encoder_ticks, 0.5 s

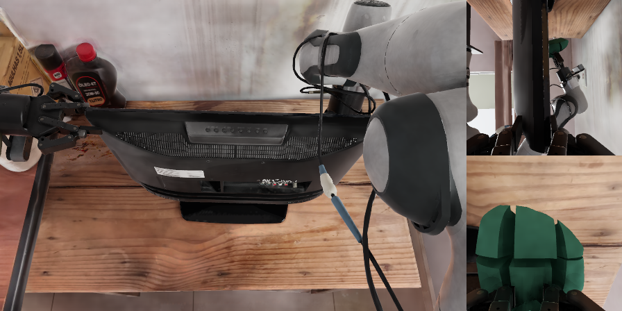R joints 10 35 -11 -108 9 118 -5, 505 -283 145, -42 2 -91, -4 -100 0, 30. L joints 6 15 22 -129 -64 80 -30, 451 233 380, 1 -98 -20, 100 0 3, 37. Camera 120 -20 975, 40 0 -92, -1 -100 0
2161,2452,1917,814,2146,3385,1990,30,2113,2217,2303,584,1315,2954,1709,37

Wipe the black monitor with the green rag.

2220,2482,1977,860,2180,3359,2081,0,2113,2217,2303,583,1315,2954,1709,0
